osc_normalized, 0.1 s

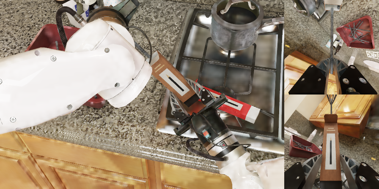R 534 -31 145, 78 56 26, 37 -76 53, 45. L 545 123 364, 86 20 -48, -45 73 -51, 6. Camera -13 -19 839, 60 9 -79, 6 -100 -7

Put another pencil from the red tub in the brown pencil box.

[0.000, 0.000, 0.000, 0.000, 0.000, 0.000, 0.28, -0.001, -0.037, -0.051, 0.000, 0.000, 0.000, 1.00]
